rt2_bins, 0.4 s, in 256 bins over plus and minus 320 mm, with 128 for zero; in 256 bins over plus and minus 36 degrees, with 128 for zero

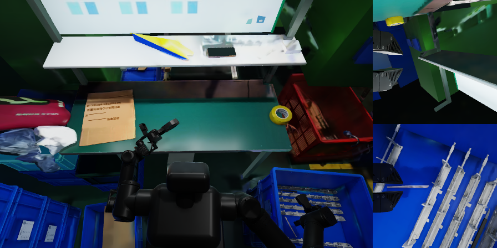R -11 -682 -170, -9 3 -100, 35 -93 -6, 14. L 465 66 201, 49 -82 31, -35 14 93, 27. Camera -126 -4 1182, 51 1 -86, 2 -100 0

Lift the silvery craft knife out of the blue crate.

0 125 129 110 127 128 128 220 128 128 128 128 128 128 193
